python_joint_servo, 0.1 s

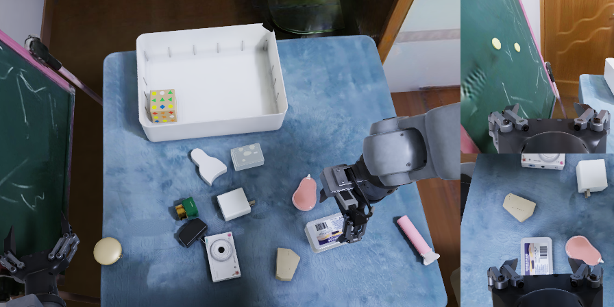R joints -106 -35 35 120 53 -22 -26, 312 -285 71, 4 17 -98, 99 -15 2, 83. L joints 77 -74 -30 -115 -14 25 -1, 535 219 132, 94 -13 -30, -14 -99 0, 90. Camera 127 22 1016, 39 -19 -90, -44 -90 0
right.servo_j([-1.852, -0.617, 0.615, 2.089, 0.934, -0.388, -0.460])
right.gripper.move(0.083)
left.servo_j([1.340, -1.292, -0.515, -2.008, -0.253, 0.444, -0.023])
left.gripper.move(0.090)

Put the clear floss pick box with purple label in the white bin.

right.servo_j([-1.860, -0.631, 0.593, 2.093, 0.937, -0.376, -0.442])
right.gripper.move(0.084)
